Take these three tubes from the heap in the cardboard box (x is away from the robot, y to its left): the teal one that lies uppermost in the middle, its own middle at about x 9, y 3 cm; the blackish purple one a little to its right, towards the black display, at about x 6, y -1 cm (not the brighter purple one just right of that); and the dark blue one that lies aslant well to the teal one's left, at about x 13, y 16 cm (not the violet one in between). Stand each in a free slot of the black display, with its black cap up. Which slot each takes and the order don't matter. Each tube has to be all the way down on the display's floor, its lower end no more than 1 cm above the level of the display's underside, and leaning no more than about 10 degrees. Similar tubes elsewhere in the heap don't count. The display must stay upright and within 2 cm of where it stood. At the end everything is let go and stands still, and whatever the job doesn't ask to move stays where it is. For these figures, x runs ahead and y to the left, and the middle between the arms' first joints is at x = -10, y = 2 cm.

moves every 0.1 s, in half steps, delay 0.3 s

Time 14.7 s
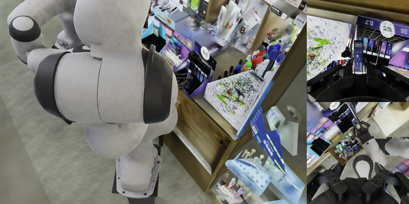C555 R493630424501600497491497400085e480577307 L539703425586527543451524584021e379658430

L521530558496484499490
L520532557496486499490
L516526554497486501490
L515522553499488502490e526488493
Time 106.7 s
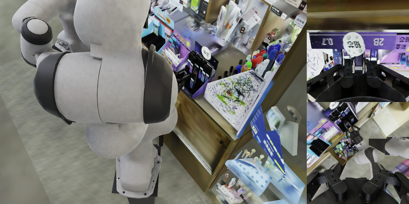C555 R493630424501600497491497400085e480577307 L538716441587495550450500587021e386658429

L496502495
L496502495
L495502497
L495500497
L497500498
L497500498
L497500498500500500514
L496500499500500500513
L496500499500500500513
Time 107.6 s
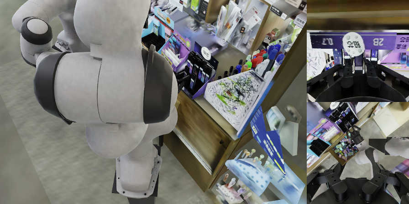C555 R493630424501600497491497400085e480577307 L538716440587495549451501587021e386658429

L497500501502500501508e511474498
L500490510e511476498
L503486517
L507488519
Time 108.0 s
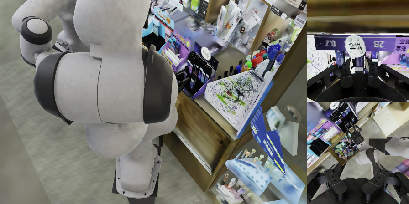C555 R493630424501600497491497400085e480577307 L538717439587496549451501587034e386658429

L507492519
L504496512
L500498507
hold
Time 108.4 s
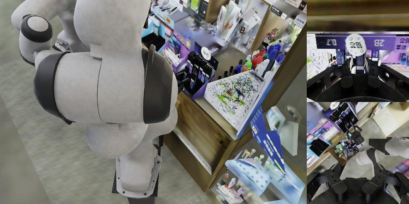C555 R493630424501600497491497400085e480577307 L537716438587495549451501587035e387655429

L495500497
L495500497
L495500497
L495498497
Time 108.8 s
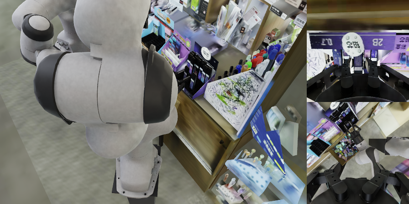C555 R493630424501600497491497400085e480577307 L538716440587495550450500587035e388655429

L497498498
hold
hold
hold
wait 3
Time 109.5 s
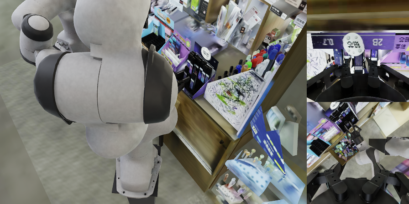C555 R493630424501600497491497400085e480577307 L538716440587495549451500587035e387655429

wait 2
L475498483
L449494468
L430492457
L425498464489498512500e466424508
L432504479480494525500e482390509
L448506499471490539494
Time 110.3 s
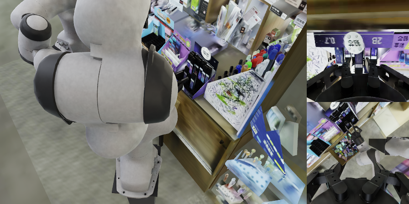C555 R493630424501600497491497400085e480577307 L535715437587494549451500587035e385653429

L461506512466488547494
L467510516463488552492
L469512518463488552500
L470512516463488552494
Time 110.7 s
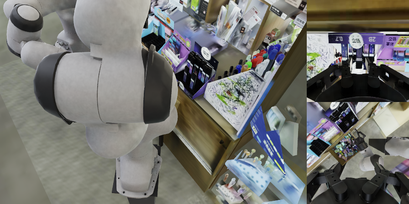C555 R493630424501600497491497400085e480577307 L525716432588501548452502588035e380645430

L469514513461488551500
L467514509461488551494
L467514506461488551500
L463514504461488551495
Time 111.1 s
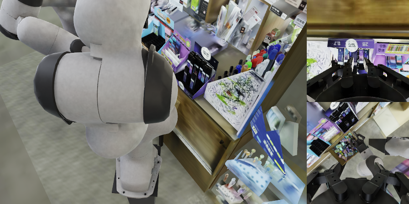C555 R493630424501600497491497400085e480577307 L520716433583528549448504585026e384625433

L463514501461490551500
L464512500459490550494
L464510500459490550500
L464506500459490550494
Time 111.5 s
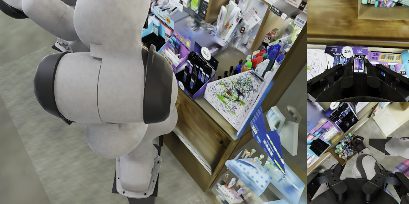C555 R493630424501600497491497400085e480577307 L515718435569556545442506581019e394606442

L467504499459490547500
L467502499459492547494
L467500499460492545500
L468500500460492545494
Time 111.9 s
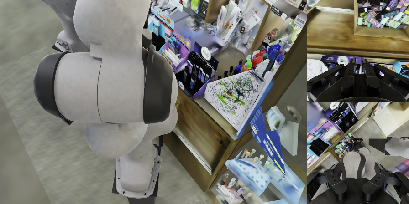C555 R493630424501600497491497400085e480577307 L509721435552577537437505578013e405593453

L471498500461490544500
L473500501460490541495
L476502503461490539500
L476518508463490540494
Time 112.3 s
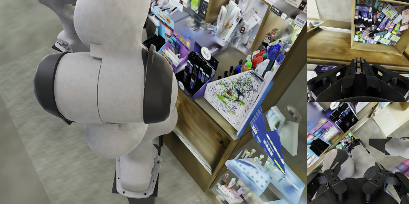C555 R493630424501600497491497400085e480577307 L503722435530593524433503574007e415584466

L478532512466492540500
L483554515475492529500
L487574515483494518500
L493592514492494509500
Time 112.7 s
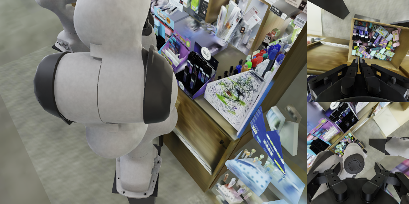C555 R493630424501600497491497400085e480577307 L498723434510599508430502571003e422581475

L498610513
L505614513
L512618515
L515616517
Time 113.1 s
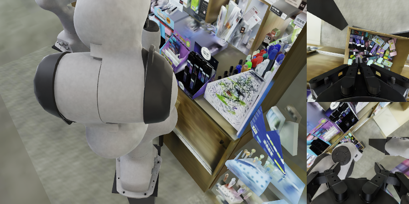C555 R493630424501600497491497400085e480577307 L493730436496600497429500570001e427582477

L519616515
L527590511
L528592509
L528596509
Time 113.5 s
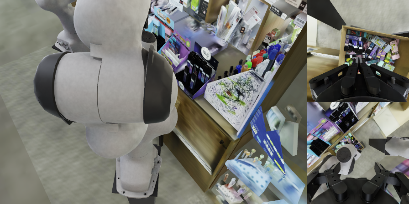C555 R493630424501600497491497400085e480577307 L489746439496600497429499570001e434590470

L525608510498496496499
L523592508
L521600512
L521604512498494499499
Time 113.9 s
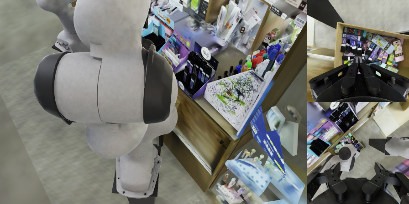C555 R493630424501600497491497400085e480577307 L488755440496600498429499571001e440596467

L521608512498494499499
L524594511498494499499
L524590511498494496499
L523582508498494496499
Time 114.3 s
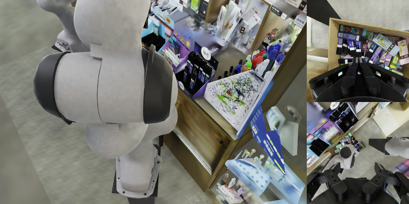C555 R493630424501600497491497400085e480577307 L487768441496600498430499571001e448606465

L522574507498494496499
L520566509497494498499
L522560510497494498499
L524554511498494496499
